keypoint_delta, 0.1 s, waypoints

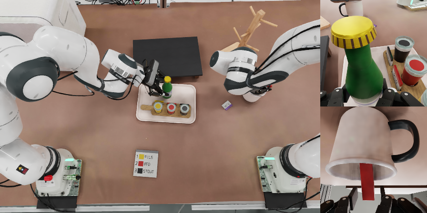R 513 923 457, 85 52 -6, 4 4 100, 44. L 25 971 459, 77 61 -19, -24 0 -97, 53. Camera 1037, -1 94 35, 100 2 0

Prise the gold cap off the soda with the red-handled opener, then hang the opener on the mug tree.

R502501499499501496499502505 L499502499508501539489501461
